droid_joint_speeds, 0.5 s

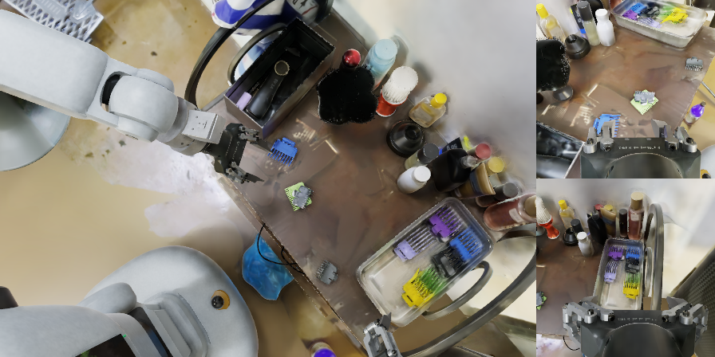R joints -105 -22 75 136 149 -27 57, 427 -215 238, 57 9 -82, 15 -99 -1, 102. L joints 149 11 -89 -127 -74 35 -1, 412 156 89, 42 -45 -79, -79 -61 -7, 55. Camera 306 -6 962, 11 15 -98, 82 -57 0

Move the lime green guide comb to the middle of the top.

[0.00, 0.00, 0.00, 0.00, 0.00, 0.00, 0.00, 0.00, -0.17, 0.34, 0.17, 0.16, -0.20, 0.01, 0.01, 0.46]
